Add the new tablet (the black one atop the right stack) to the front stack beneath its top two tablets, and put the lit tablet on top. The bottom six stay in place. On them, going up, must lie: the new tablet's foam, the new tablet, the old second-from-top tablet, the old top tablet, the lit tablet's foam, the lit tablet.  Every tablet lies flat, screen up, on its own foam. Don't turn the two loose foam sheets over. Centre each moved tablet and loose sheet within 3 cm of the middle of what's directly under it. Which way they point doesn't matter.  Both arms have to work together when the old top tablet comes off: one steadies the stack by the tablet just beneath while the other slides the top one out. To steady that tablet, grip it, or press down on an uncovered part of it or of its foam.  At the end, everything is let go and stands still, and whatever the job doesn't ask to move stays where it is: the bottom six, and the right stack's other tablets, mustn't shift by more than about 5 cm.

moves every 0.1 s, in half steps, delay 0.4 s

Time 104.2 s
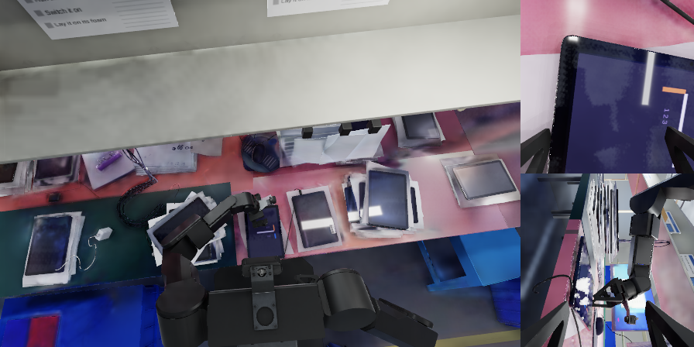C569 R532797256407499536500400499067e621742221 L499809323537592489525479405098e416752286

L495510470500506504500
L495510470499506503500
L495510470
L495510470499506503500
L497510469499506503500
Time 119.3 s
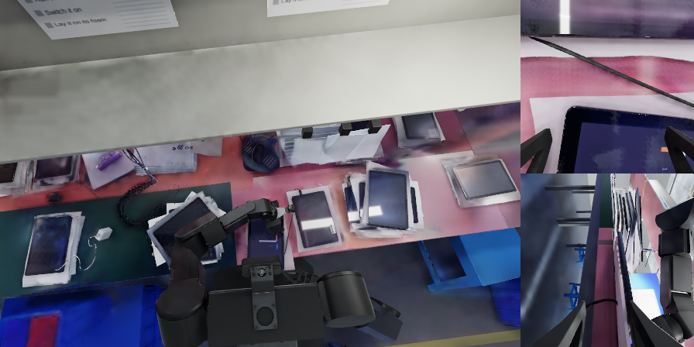C569 R519815261405499531500400499038e605759227 L518809315538592487516479404097e428752292

R500498517 L500510494
R500500523500506500500 L500508494
R501504525501506497500 L500510494
R498504530501506497500 L500510494
R497500527 L500510494
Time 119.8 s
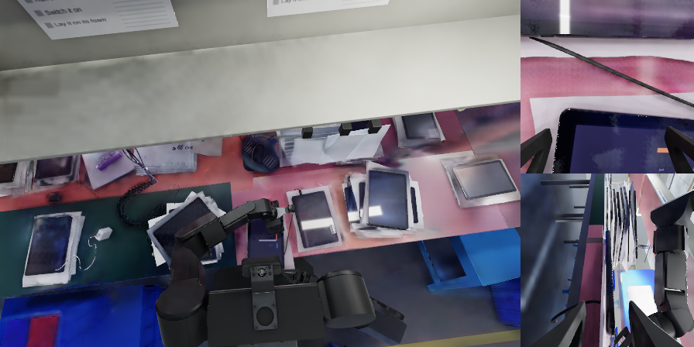C569 R518811263406499535501400500038e607757226 L518809315538592487516479404097e428752292

R496500523501504502500 L500510494
R496500512 L500510494
R497504503 L500510494
R499506498 L500508494
R501506497 L500510494
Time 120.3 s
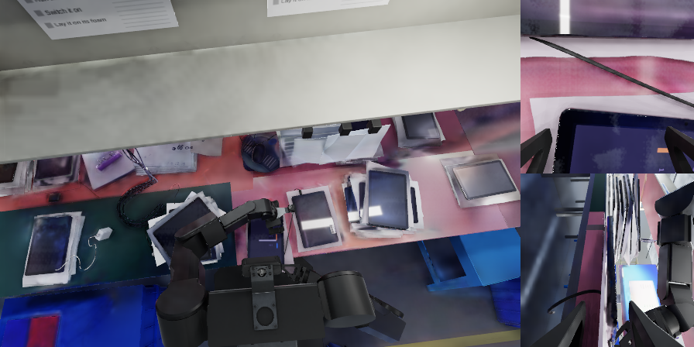C569 R518811268407500537500400500038e607758227 L518809315538592487516479404097e428752292

R501506497 L500508494
R501506497 L500508494
R499504498 L500510494
R500504496 L500510494
R503504497 L500510494
R501504497 L500510494
R501504497 L500510494
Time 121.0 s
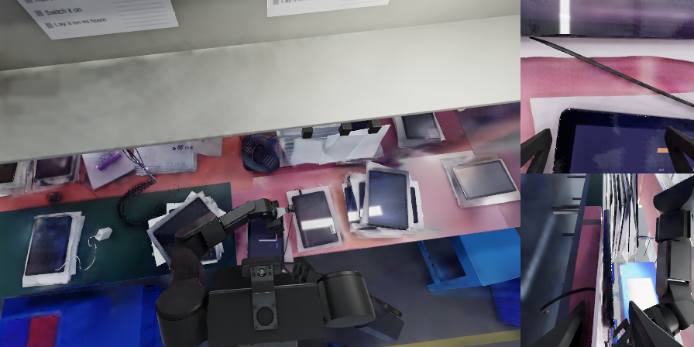C569 R517811270408499538501400499038e606758228 L518809315538592487516479404097e428752292

L500508494
L500510494
L500510494
L500508494
R499500498500500500462 L500510494
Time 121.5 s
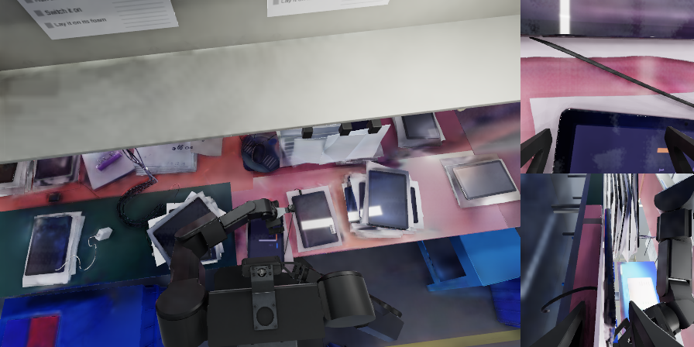C569 R517811270408499538501400499038e606758228 L518809315538592487516479404097e428752292

R499500498500500500462 L500510494
R499500498500500500476 L500510494
R499500498500500500489 L500510494
R499500498500500500489 L498510494
R501500497500500500489 L498510494
L498510494
L498510494
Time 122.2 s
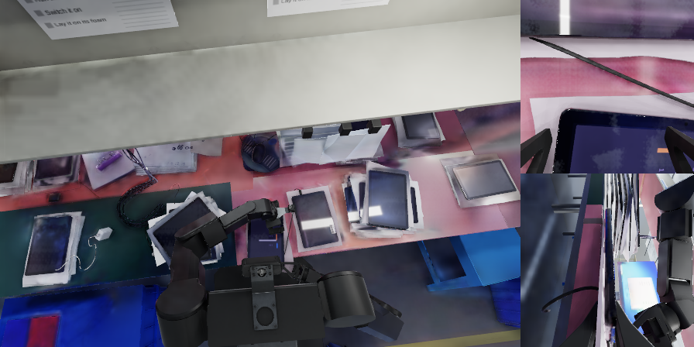C569 R517811270408499538501400499011e606758227 L518809315538592487516479404097e428752292

L499500496
L499490498
L497464503
L495442508
L483414517511496494500
L465396528518490491500
L441384526520488491500
L433378527523486492500e410452499
L429368522526486488500e404442499
L419370517526490490500
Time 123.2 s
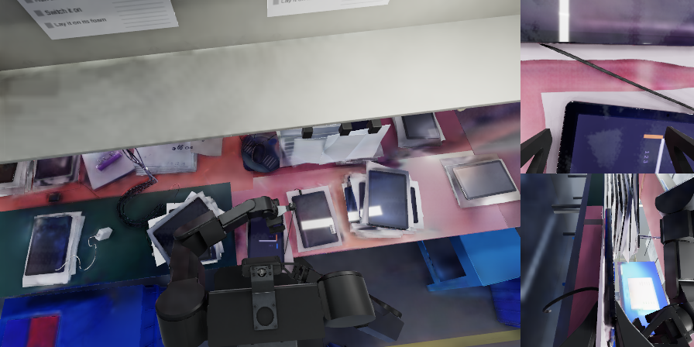C569 R517811269408499538501400500011e606758227 L515798316537592489520481404097e424749292

R501488502 L406388500520488491500
R501478502 L393398499518486491500
R503450501 L372418489516486492500e376428435
R504426500 L362436483512484493500e372418417
R503392503 L350454474510486498500
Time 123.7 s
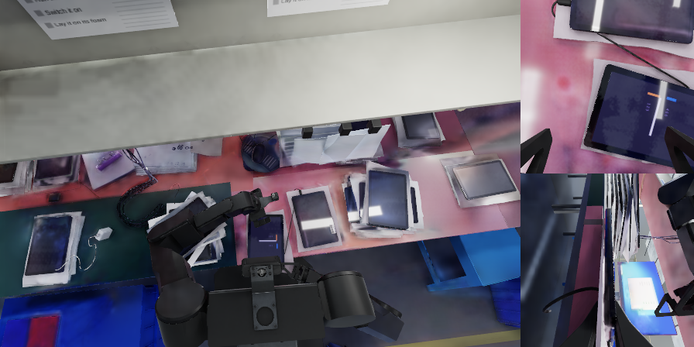C569 R517811269408500538500400500011e608756227 L495771322543590510533495406097e399736286

R493362511507500508490 L355460470508486497500
R483338517511500513490 L356472461503486497500
R481334518512498515490 L354476462504486499500
R484352514509498514490 L351474465504484500500
R489370510507498512490 L352474467503484501500
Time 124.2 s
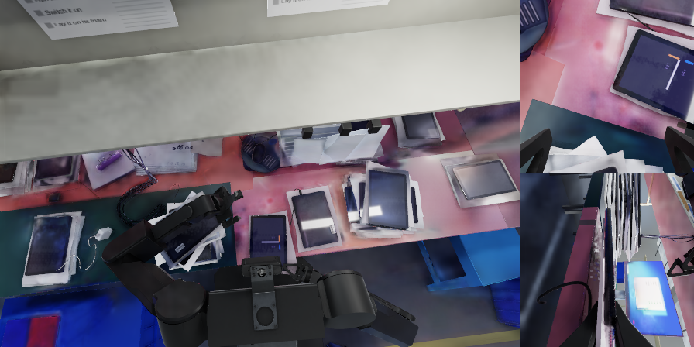C569 R520801268408508539494400505011e615749225 L465759319546586522544499410097e376720268

R490402508506500511490 L348480468501484502500
R490424508506500511490 L342482475501480502500
R491448510505500509490 L346484475501480502500
R492462507505500509490 L353484477500482504500
R495468508505500507490 L381488482499484503500
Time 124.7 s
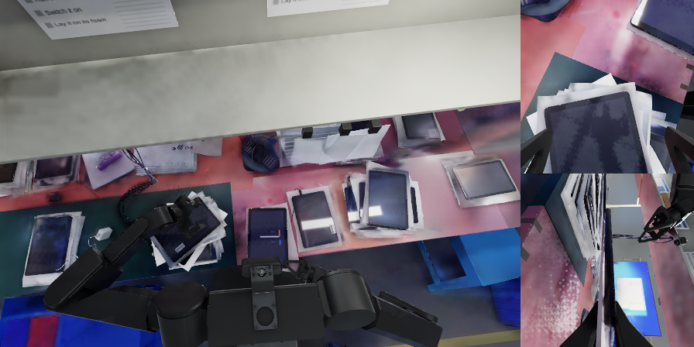C569 R519777269408505538496400502011e624739226 L432754311548583529552500415097e362695241

R496470508505502507490 L401492485499486503500
R495470508505502507490 L432498484497492503500
R494468507505500507490 L451498488497494503500
R495474504505500507490 L476500492
R499484503 L485502493
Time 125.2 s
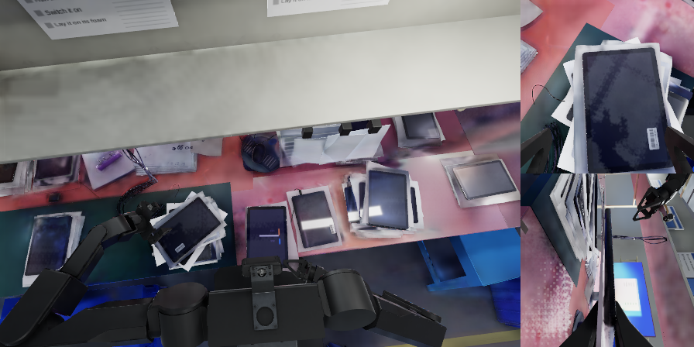C569 R519774270408504538496400502011e626737226 L404749306547581536562499421097e361674227

R501496502 L493500492
L493500494
L493500494
L493500494
L494498496
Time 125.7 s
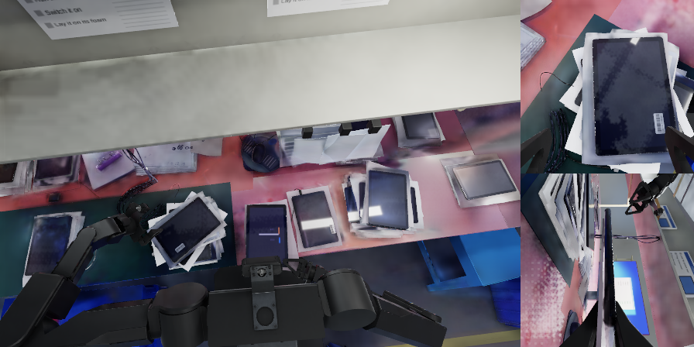C569 R518770270408500538500400500011e626737226 L399749306546581537563499423097e362670225

L497498497
hold
hold
hold
hold
R490500502
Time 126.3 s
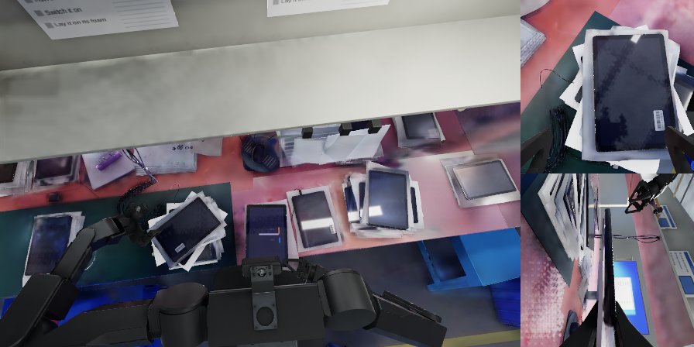C569 R518770270408500538500400500011e625738226 L398749305545582536564499423097e362670225

R481500505500498500490
R456500508500494500490
R432494512501492504490
R403488514503490508490
R386490510502486506490
R377490513502484506490
R376486516504486505490
R374490516504486505490
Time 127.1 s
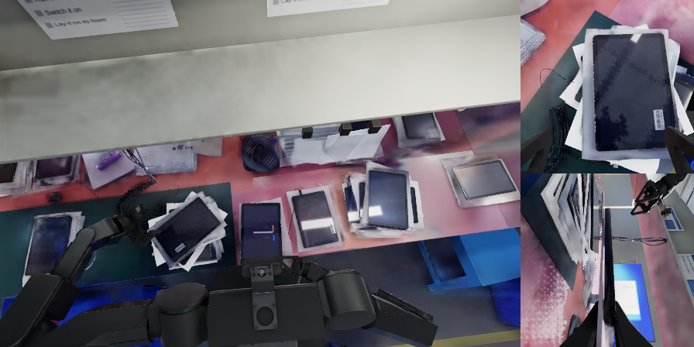C569 R506772273406503534497400502011e616748229 L397749305545582536564499423097e362669225

R373496515501484504490
R373504515503484501490
R375506514503486501490
R373506513503484501490
R372508511502484499490
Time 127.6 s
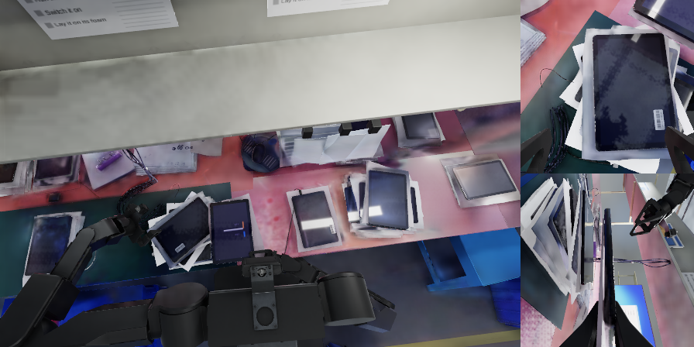C569 R477771278403501524499400501011e595765237 L397749305545582536564499423097e362669225

R377512513502486499490
R383514511502488499490
R401522504501490497490
R416528499501492497490
R445534495
